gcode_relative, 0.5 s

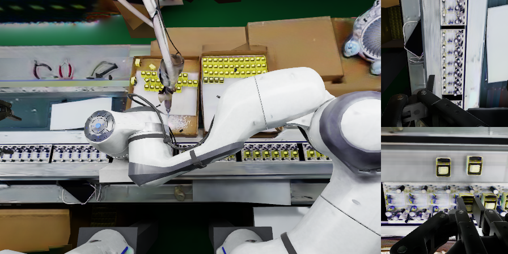R 316 140 11, -1 1 -100, -2 100 1, 16. L 338 433 201, 0 0 -100, 100 0 0, 88. Camera 191 -54 762, 29 1 -96, 0 -100 -1

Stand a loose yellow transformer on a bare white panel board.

T1 G91 G1 X-0.2 Y0.4 Z-0.5 A0.0 B0.0 C0.0 S0.2
T2 G91 G1 X0.0 Y0.0 Z0.0 A0.0 B0.0 C0.0 S88.4
